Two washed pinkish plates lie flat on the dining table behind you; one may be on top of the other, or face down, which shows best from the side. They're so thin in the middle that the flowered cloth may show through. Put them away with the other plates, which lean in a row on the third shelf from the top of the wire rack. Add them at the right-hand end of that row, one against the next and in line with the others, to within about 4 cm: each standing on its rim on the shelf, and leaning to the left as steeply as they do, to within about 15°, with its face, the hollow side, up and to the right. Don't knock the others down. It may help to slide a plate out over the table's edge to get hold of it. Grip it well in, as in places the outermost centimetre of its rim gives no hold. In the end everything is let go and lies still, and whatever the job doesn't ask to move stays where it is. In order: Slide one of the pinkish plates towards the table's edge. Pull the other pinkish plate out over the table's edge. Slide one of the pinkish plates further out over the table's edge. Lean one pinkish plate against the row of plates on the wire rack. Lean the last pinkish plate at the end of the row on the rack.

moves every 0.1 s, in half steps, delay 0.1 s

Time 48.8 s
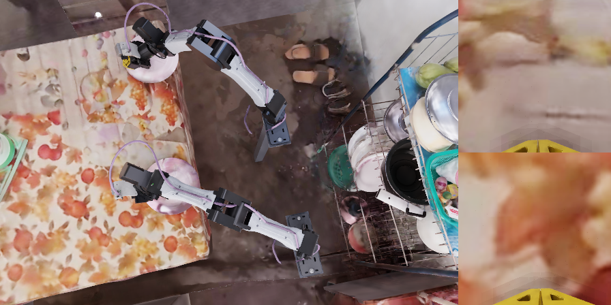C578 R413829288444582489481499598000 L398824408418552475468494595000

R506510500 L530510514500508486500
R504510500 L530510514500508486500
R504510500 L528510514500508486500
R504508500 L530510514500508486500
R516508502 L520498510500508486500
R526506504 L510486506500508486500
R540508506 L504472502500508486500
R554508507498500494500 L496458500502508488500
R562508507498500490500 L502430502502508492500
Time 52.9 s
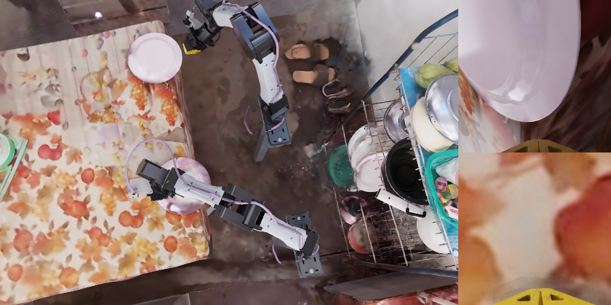C578 R425830290444582489480499598000 L457817418433568470563574525000

L486404518508508526500
L486406516510508526500
L488406516508508524500
L490406518508510524500
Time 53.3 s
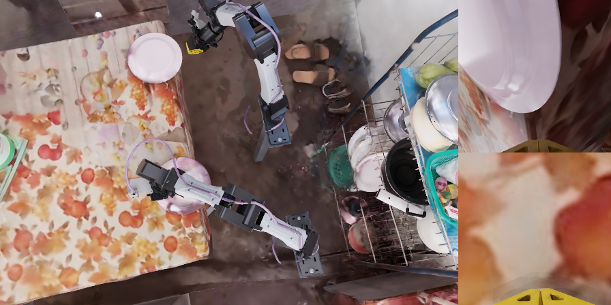C578 R425830290444582489480499598000 L460817418432567469566574515000

L490406518508510524500
L486408518512506526500
L480408518518502528500
L476410520522500528500
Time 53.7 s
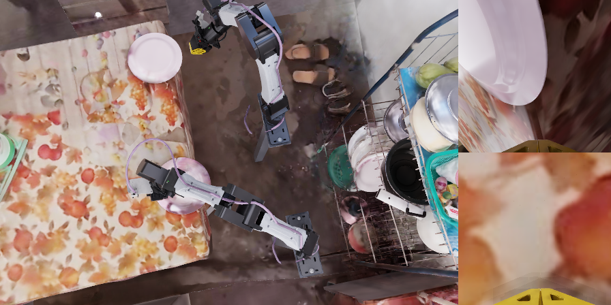C578 R425830290444582489480499598000 L462816418432566469568573506000

L474410520524498528500
L472410522524498530500
L472410522524498530500
L474416522524498528500
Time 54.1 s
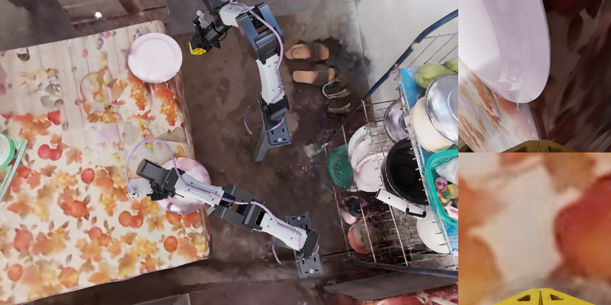C578 R425830290444582489480499598000 L462814417430565470567574505000

L480434518520498520500
L488458512514498512500
L494478508508500506500
L496492506
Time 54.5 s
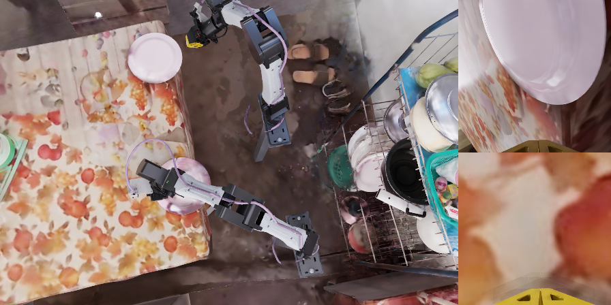C578 R425830290444582489480499598000 L459806419425560474559580512000

L498494504
L500496502
hold
hold
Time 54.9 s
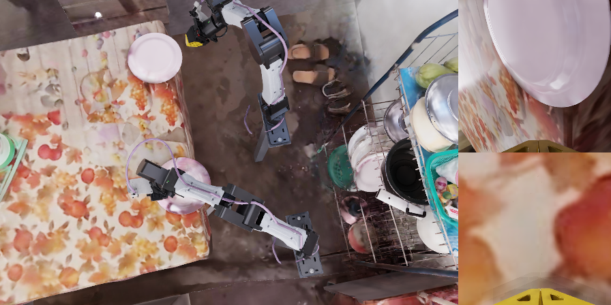C578 R425830290444582489480499598000 L459805420424560475559580513000

hold
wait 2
R498486500 L492512510498502508540
R494472500 L484524520496506516540
R494442500 L482534524494506524537
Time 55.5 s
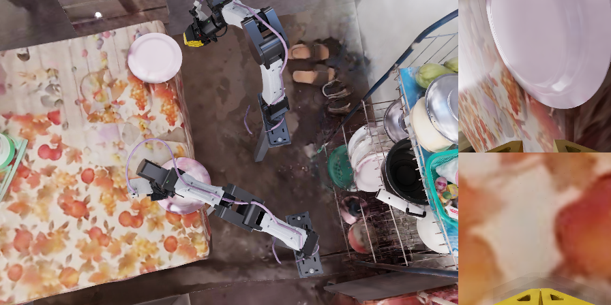C578 R426830290445583489480500598000 L458804421423559476557581514026

R492412504 L482548522488506526513
R504392512502500508500 L486554514486504524506
R510372520506500516500 L488546510488504524500
R508356524508500524500 L490534506492502522500
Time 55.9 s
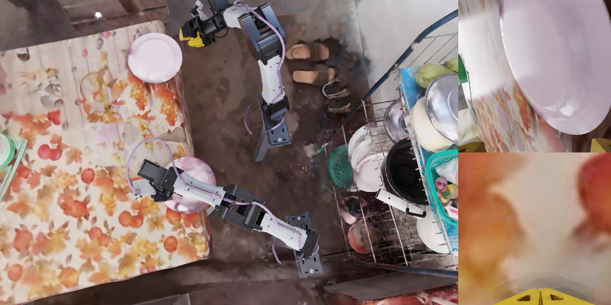C578 R433830287457589485481507598000 L456808424415549478548587509050

R512352542516492536500 L492530504492500524500
R515358554520484544500 L494534504492498524500
R498376548520484546500 L498534498490498518500
R494390550527474552500 L502536494490498520500
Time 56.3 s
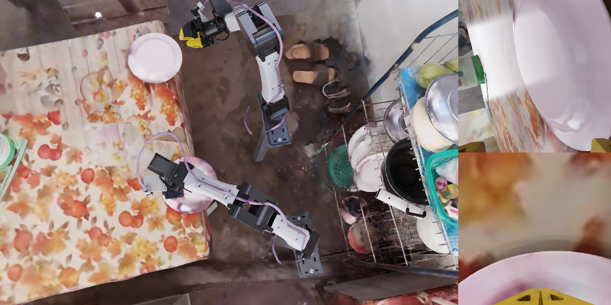C578 R445822291460590485481507598000 L455811426410539478538592507050

R492398550533464558500 L504534490490496522500
R501400554539456564500 L508536486490494524500
R497394560545452568500 L510536482490492524500
R495388562551452572500 L514532476490492524500
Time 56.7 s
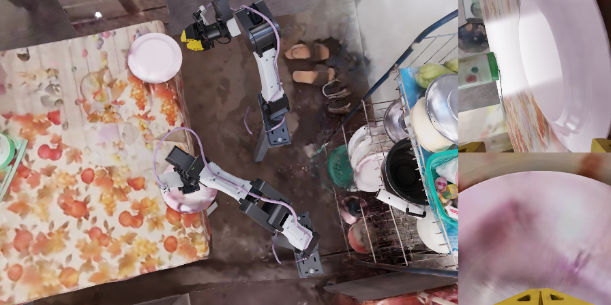C578 R457822295457589484468502595000 L456814425407529477529596504050

R495388556555450571500 L516528474492490524500
R496392548557450569500 L512532474494490520500
R498394548559450569500 L506534476496490518500
R500398544561452567500 L494542476498492512500
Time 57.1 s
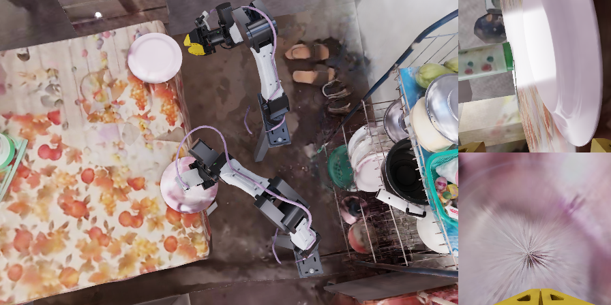C578 R468821299448584486452485586000 L457817423405518473518598501050

R504400542563454565500 L486548478498496508500
R504402536567454563500 L474544478
R502402536567456561500 L466538474
R482402536559464555500 L472530478
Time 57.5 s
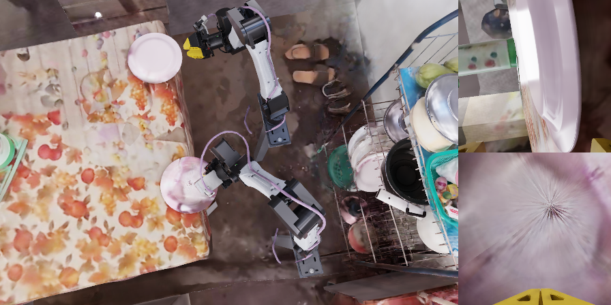C578 R480821300440579488440466573000 L455821421405513471514599501050

R478404534557468553500 L472526484
R476408532555470551500 L472526490
R484412528552474549500 L472528490
R480412532548478546500 L474530490
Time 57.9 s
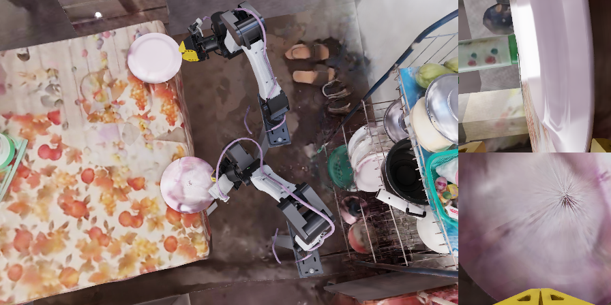C578 R485820299435575490436452559000 L451822419405512470512599502050

R466412536542482542500 L476528494
R456410536536486540500 L478528498
R452414536532488538500 L478528496
R454416534528492536500 L478528494
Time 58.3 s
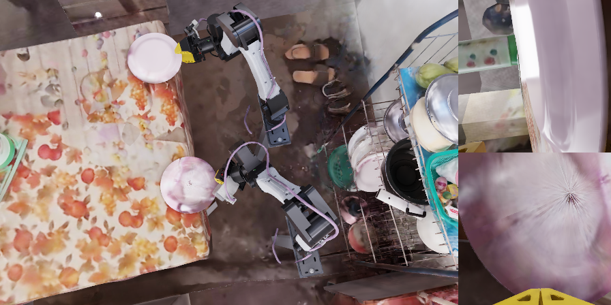C578 R487820299432573492435445552000 L447822418405512470512599501050

R456416534528492536500 L480528494
R458418534526494534500 L480528494
R462426532524494530500 L486530496
R468444528520496524500 L490528498
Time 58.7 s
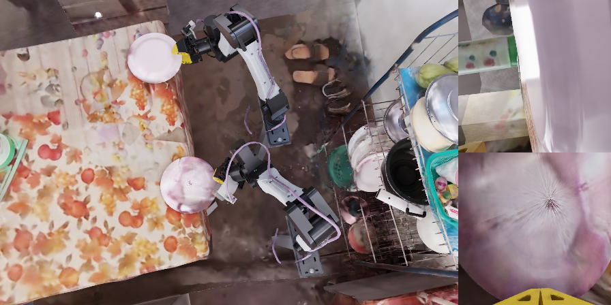C578 R485815300428569493438439548000 L444822417405512470513599501050

R476464524514498516500 L494528498
R482476520512500512500 L496528498
R488482518510500508500 L498528498
R492490512506500504500 L498528496
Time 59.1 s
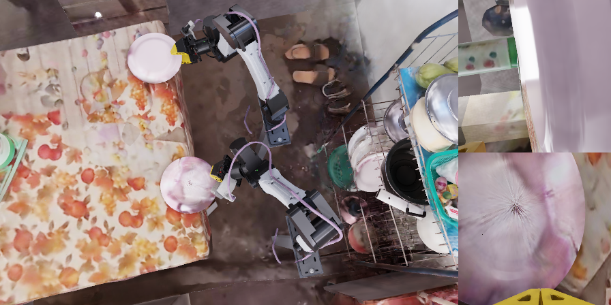C578 R483810302423563495441432544000 L444823417405512470513599501050

R496494508 L498524496
L498512498
R502504498
R504506498
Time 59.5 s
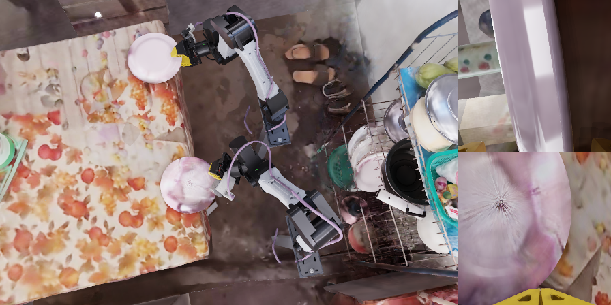C578 R481808304421562497443429542000 L444826416405514471514599500050

R504506498
R504506498
R502506496
R502506496
R502506496
R502506496
R502506496
R504518500504500502540 L500500500500498498460
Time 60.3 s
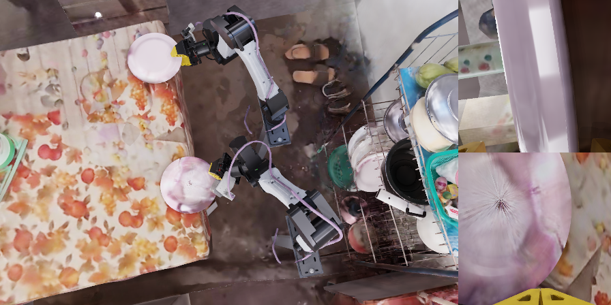C578 R481808304421562498443429541000 L443826417405513472514599501050

R506530504508500508540 L500500500500498498460
R508540506514498512537 L500502500498498498468
R508542510516496516513 L502500498496500498485
R506536510520494520507 L504506494490502494488
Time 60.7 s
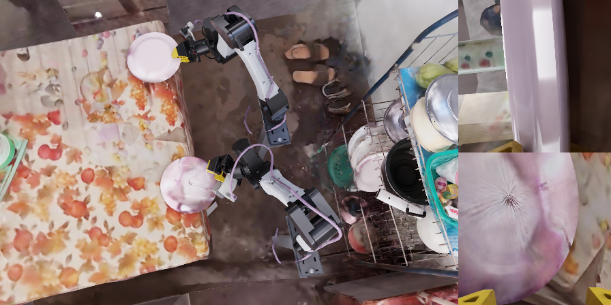C578 R483813304420560499445427540048 L443825417405512470511599505012

R504526508524494522500 L506504494490502492488
R506520504526494522500 L504482494492502494488
R506514502526494522500 L504460494492502494490
R508510502526494522500 L502444494492502494490
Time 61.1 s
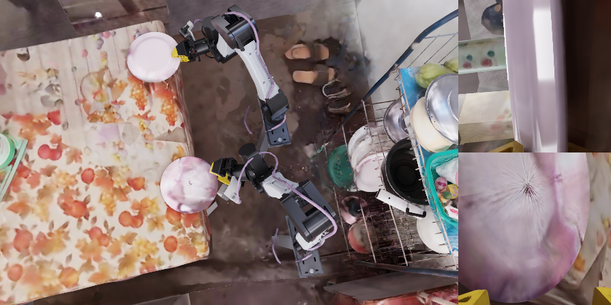C578 R485819304416554503450420533051 L443823417405512470511599504011

R510508500526492522500 L500438494492502494490
R514504494528492522500 L500438494492502494491
R516502490528492522500 L496422496500500500491
R516498486528492520500 L494406500506500504491
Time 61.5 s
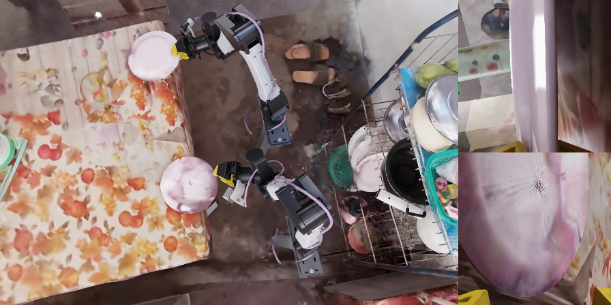C578 R488822303412547506456413524051 L443817416406515471517599497009

R516494486530494520500 L492402500508498506491
R518488484530494520500 L494402498508498506491
R520486480530494520500 L494406496506498506491
R518484480530494520500 L494428498506498506491
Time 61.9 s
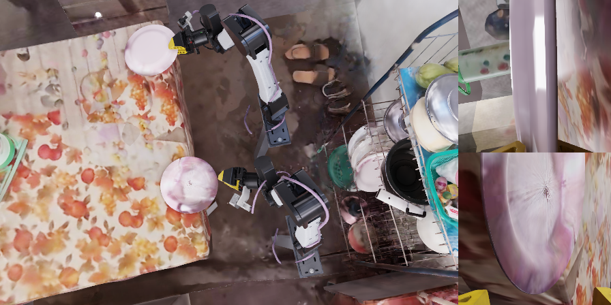C578 R492823299408539508462409514051 L443806417406516471517598497009

R514484480530494518500 L494446500508498508491
R502496488524496514500 L494462502508498508491
R492506496520496512500 L494464502510498508491
R482518504514498508500 L494462504512498510491
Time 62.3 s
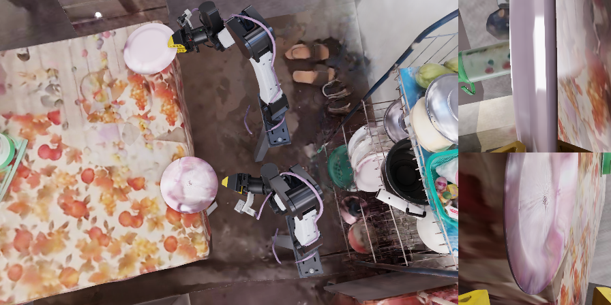C578 R494824296406533510467406505051 L443802416406516471519598495009

R476524506512498506500 L492460504514498510491
R462516510512500506500 L492460504514498510491
R454514510510502506500 L494464504512498510491
R454510512506504504500 L496476504510498508491
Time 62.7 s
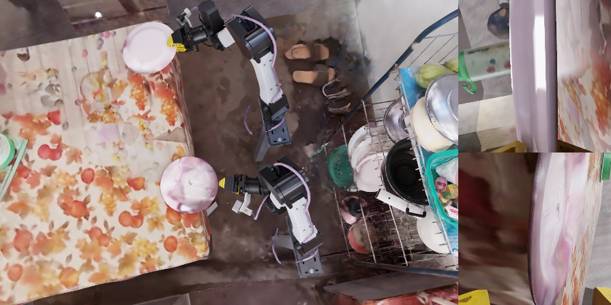C578 R491828296405531508469405500051 L442800416406516471517598497009

R460508514504508502500 L498490502506498504491
R468508514502508500500
R480510512500508500500
R486512510498508500500
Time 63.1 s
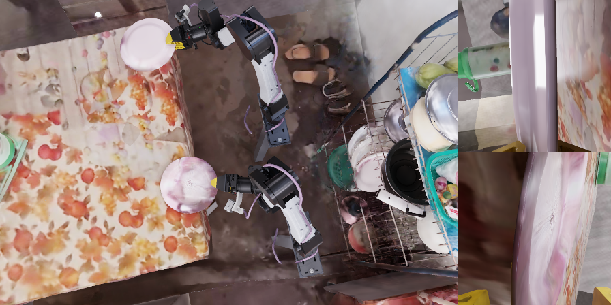C578 R484829297405529508471404497051 L442797417405514471515599500009

R488514508498508498500
R484512506498506500500
R482510504500506500500
R482514504498506498500
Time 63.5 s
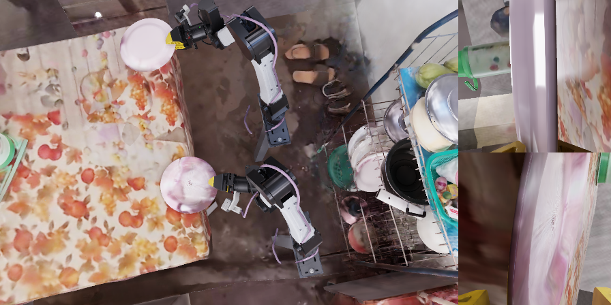C578 R482830298405529509471404497051 L442797417405514471514599501009

R484512504498506498500
R490510506500506500500
R496512506498508498500
R502514502498508498500
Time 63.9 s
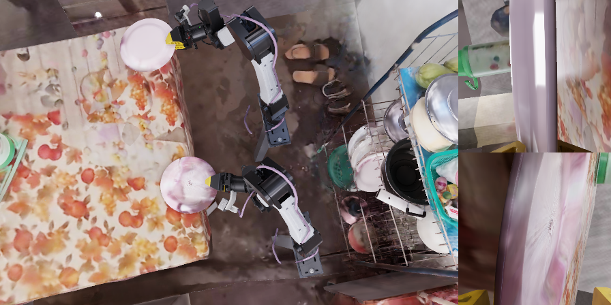C578 R479830298405529509471404497051 L442797416405514471514599501009

R500508502498506498500
R500508500
R500508500
R502508500
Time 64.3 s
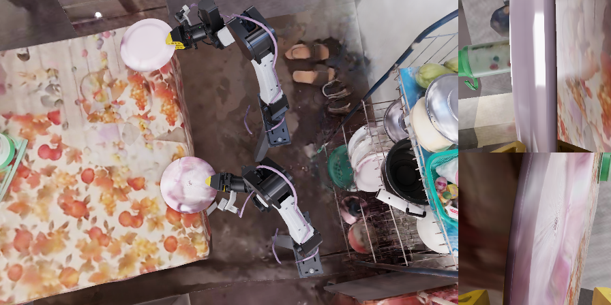C578 R479831299405529510470405498051 L442797416405514471515599501009

R502504500
hold
hold
hold
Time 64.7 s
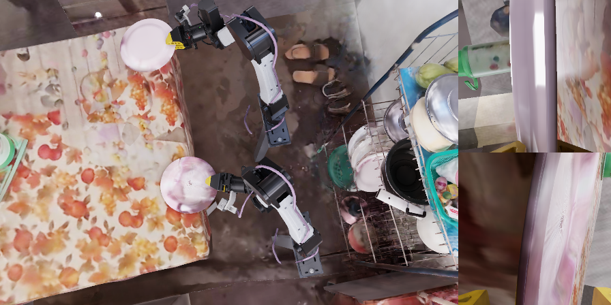C578 R479832299405530511470405499051 L442797416405514471515599501009

hold
hold
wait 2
R500500500500500500460 L528502510504508498491
R500500500500500500460 L556502519506514496491
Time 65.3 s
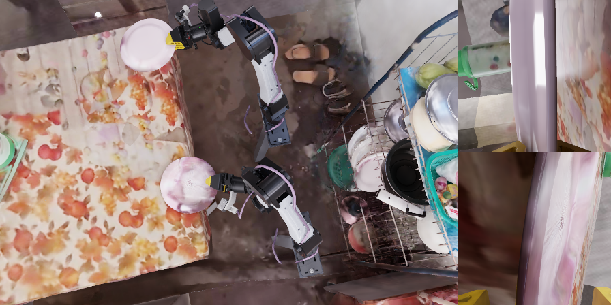C578 R479832299405530511470405499042 L442797416405514471515599501009

R500500500500500500467 L582502525510518494491
R500500500500500500487 L570502521508516494491
R502512498496500496490 L568508513508514494491
R504522498494500492491 L572518503508514490491
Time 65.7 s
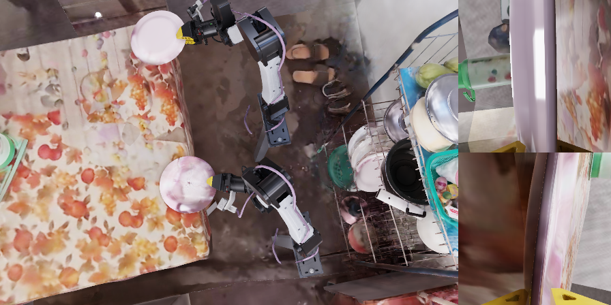C578 R479829299404526512474404496010 L452796422403517480516599505009

R504520498494500492491 L588524501506516488491
R504520498494500492491 L570518503504514490491
R506520496494502492491 L570520501506514490491
R506518496494502494491 L574528493506516488491
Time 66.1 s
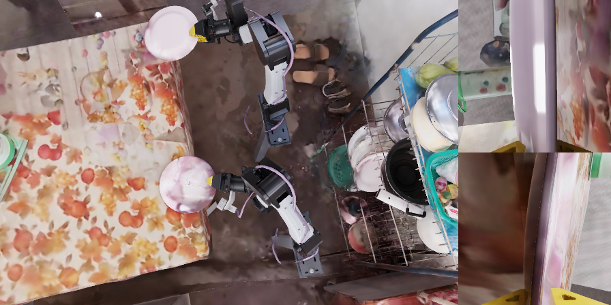C578 R478829299404526511474404496009 L463796425403521490520598508009

R506516496494500494491 L588534489504518486491
R506516496494500494491 L570530495504516488491
R506514496494500494491 L568532493504516486491
R506510496494500494491 L572540487504518484491
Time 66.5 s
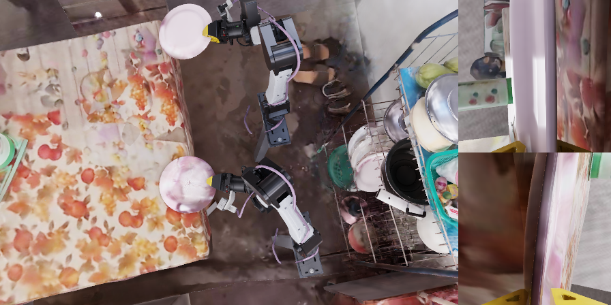C578 R478829299404526511474404496009 L475798426403525499525596511009

R506508496494500494491 L586546481502520482491
R506508496496500494491 L570538487502516484491
R508496496 L566542483502516482491
R510484496 L568548477500516480491
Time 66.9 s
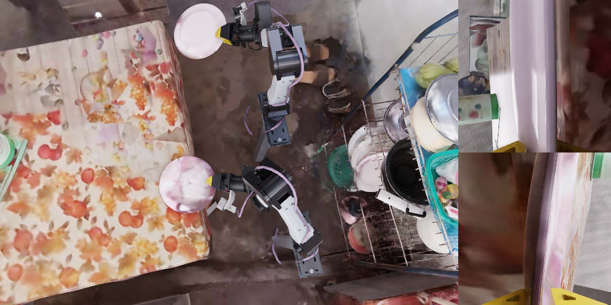C578 R478829299404527511473404497009 L486801426406531511532594512009

R510472498 L580554473498520478491
R510474500 L564546479498516482491
R508468502 L562548475496512482491
R508464502 L564552471496512480491
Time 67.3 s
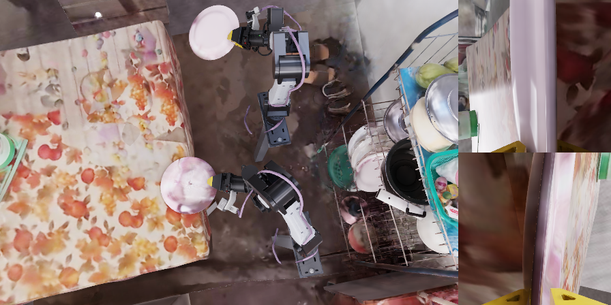C578 R479827298405531510469405499009 L497805426410538521541590511009

R508452502 L578558467494516476491
R506458504504500506492 L558548467494512480491
R504452508506500510492 L554548463494510480491
R502442510508500512492 L560550459492510478491
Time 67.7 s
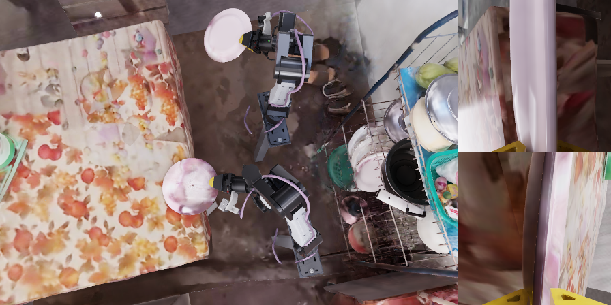C578 R481825297407535509465406502009 L508810426416546530551586509009

R504432510508500512492 L574556455490514476491
R500436512510500514492 L580558451490514472491
R494440514514500516492 L575558445488510472491
R488444516516498518492 L571558441486508472491
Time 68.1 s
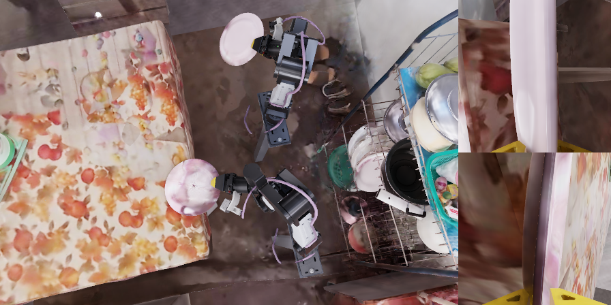C578 R483824297408538509462408505009 L520816424426556537562579504009

R488444516516498520492 L569554435486506472491
R488444516516498520492 L567552431484506472491
R488444516516498520492 L565552427484504474491
R488446516516498520492 L563548423484504474491
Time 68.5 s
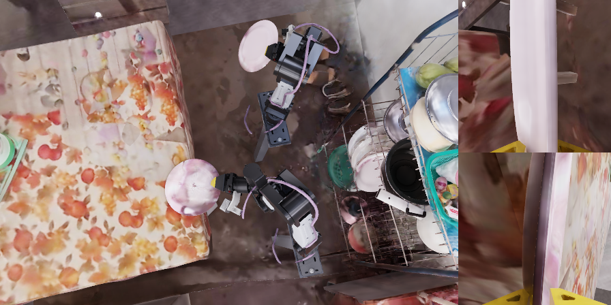C578 R483823297408538509462408506009 L535822420439567542573568499009

R486446514516498520492 L561544419484502474491
R486450512516498518492 L555542415482502476491
R486454510516496518492 L529532430482498484491
R486460510516498516492 L523530428482496486491
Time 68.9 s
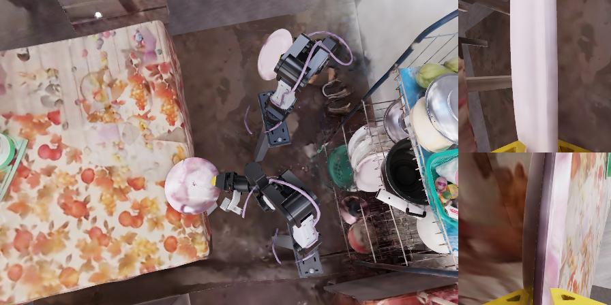C578 R483821297407536509464407505009 L549826413454576545583555493009

R490470508514498512492 L527528422482498484491
R492478508510500508492 L541528414482502482491
R496486506508500506492 L523524426484500488491
R496492504 L515526424482498490491
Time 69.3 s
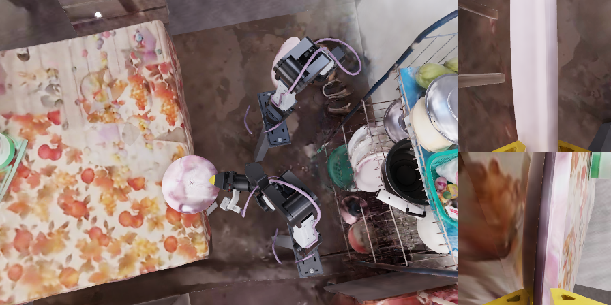C578 R482818298405531510469405500009 L559828406466583544590543489009

R498496502 L515526418482498488491
L525526408482500486491
R500506500 L507522426484498492491
R500506500 L501522426482496492491
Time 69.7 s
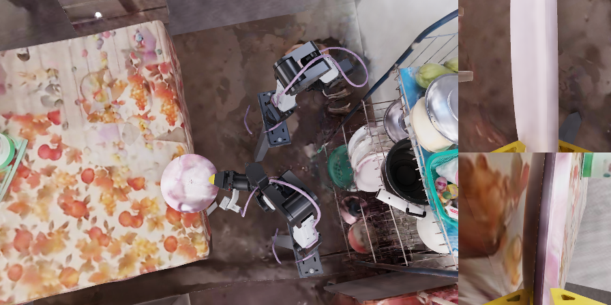C578 R481816299405529511471404498009 L568830397478588542594531485009

R500506500 L501524420482496490491
R502506500 L511524410482500488491
R502506500 L513524404480500484491
R502506500 L507524404480498484491
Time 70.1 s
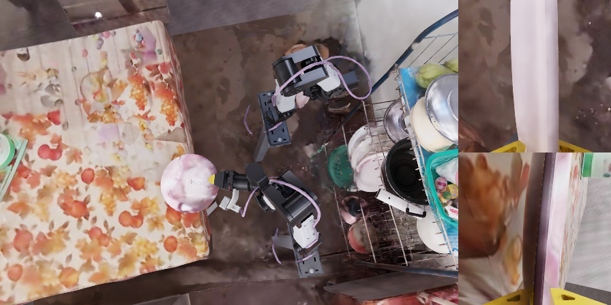C578 R481816299405529511471404498009 L576832388490592538597518481009

R500506500 L503524410480496484491
R502506500 L501524410480496484491
R500506500 L501524410480494484491
R502506500 L497524416482496486491
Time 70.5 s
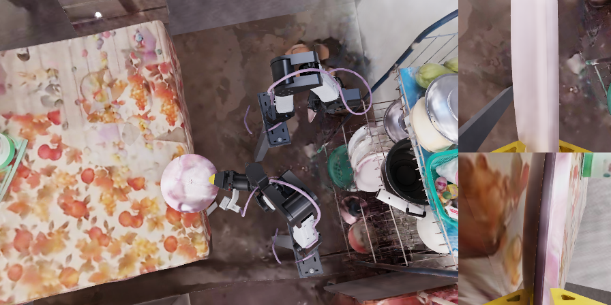C578 R481816299405529511471404498009 L582833374505595531597502478009

R502506500 L497522416482496484491
R500504500 L495520418482494484491
L493518424482496486491
L495514426482494484491
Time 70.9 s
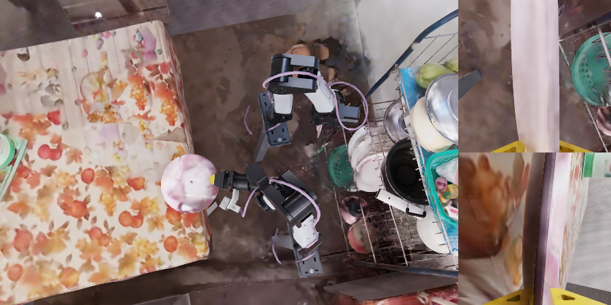C578 R481816299405529511471404498009 L587835360519595523596487476009

L495512428484494482491
L495510432484496484491
L488512458490494492491
L488510472492494494491
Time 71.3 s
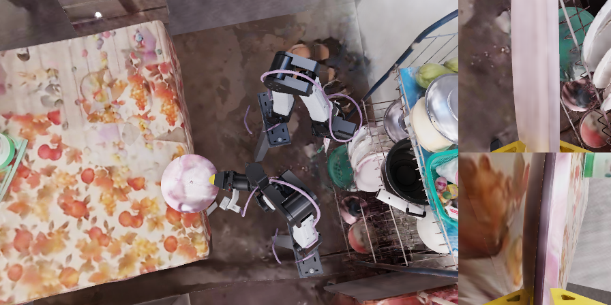C578 R481816299405529511470404498009 L591834347532594514593472477009

L484510476496496496491
L482510478498498498491
L482510484500498498491
L484512494502498500491
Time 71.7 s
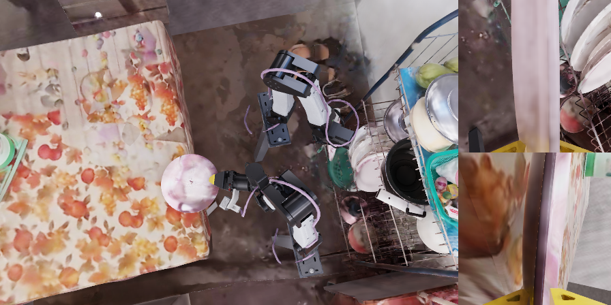C578 R481817299405530511470405498009 L593833340538592509591465479009

L484512498504498500491
L482514500506500502491
L482514500506500502491
L482514502506500502491
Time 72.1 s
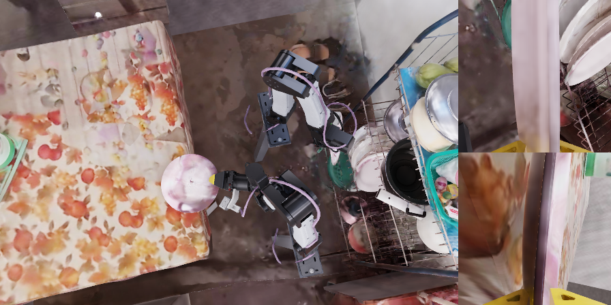C578 R481817299405530511470405498009 L594832336543590506589459482009

L482516504506500504491
L480518510508502506491
L478520514510502508491
L478520518510502508491
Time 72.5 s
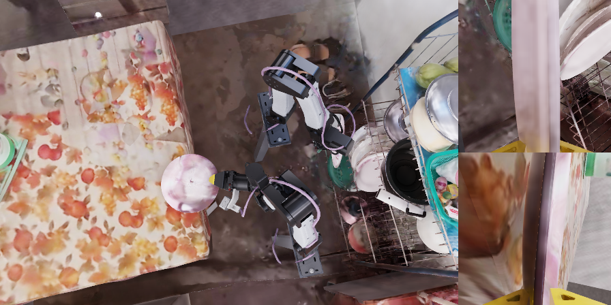C578 R481817299405530511470405498009 L595831334545589504588456483009

L476520518510502510491
L476520518510502510491
L474520518510502510491
L476520518510502510491
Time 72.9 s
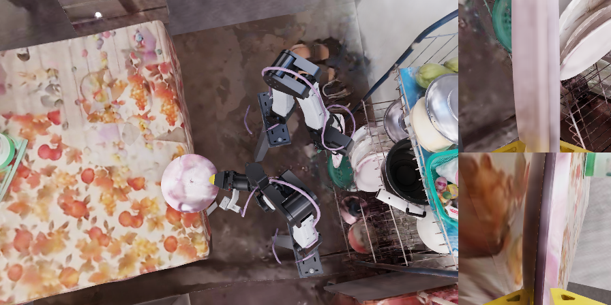C578 R481817299405530511470405498009 L595832334545589505588456483009

L480516516508502508491
L486510510506502506491
L492504506
L496500502
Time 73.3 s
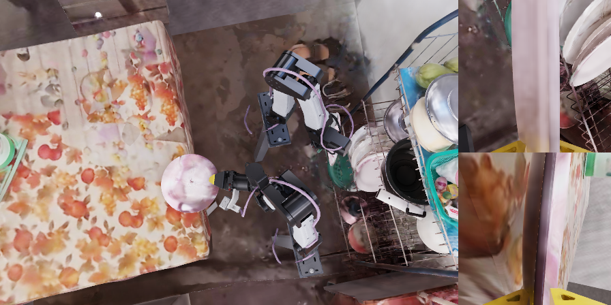C578 R481817299405530511470405498009 L592834336542590507590460481009

hold
hold
hold
hold
